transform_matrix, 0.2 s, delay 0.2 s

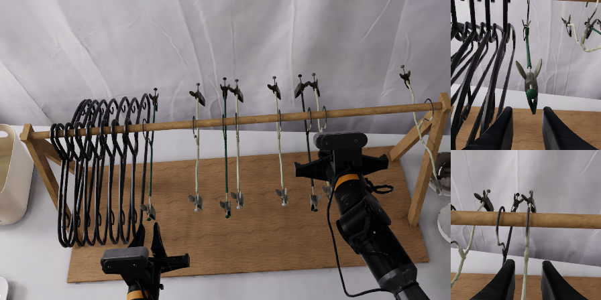R 511 -103 355, 92 14 -37, 15 -99 0, 21. L 349 248 259, 99 13 -11, 14 -99 4, 23. Camera 10 -1 1075, 55 12 -83, 10 -99 -8
right matrix: 0.362 0.150 0.920 0.511 0.051 -0.989 0.142 -0.103 0.931 -0.004 -0.366 0.355; gripper: 0.021
left matrix: 0.102 0.137 0.985 0.349 0.056 -0.990 0.132 0.248 0.993 0.041 -0.109 0.259; gripper: 0.023

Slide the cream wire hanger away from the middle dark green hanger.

right matrix: 0.362 0.149 0.920 0.513 0.059 -0.989 0.137 -0.101 0.930 0.004 -0.367 0.353; gripper: 0.022
left matrix: 0.115 0.134 0.984 0.333 0.053 -0.990 0.129 0.246 0.992 0.037 -0.121 0.259
